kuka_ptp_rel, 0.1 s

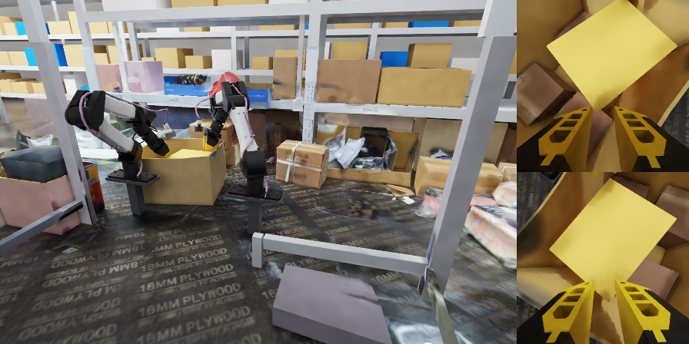R joints 38 135 116 -77 -31 -92, 290 63 247, -39 35 -85, 77 64 -9, 27. L joints 4 42 20 -41 25 38, 174 211 235, 42 -40 -82, -65 -76 4, 28. Camera -907 -541 665, 89 25 -38, 28 -96 0

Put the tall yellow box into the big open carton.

R: PTP_REL {A1 0.36, A2 -0.49, A3 0.32, A4 -0.50, A5 -1.03, A6 -0.03}
R: GRIP(28.5)
L: PTP_REL {A1 -0.28, A2 -0.58, A3 -0.06, A4 -0.81, A5 -0.19, A6 -0.21}
L: GRIP(28.3)
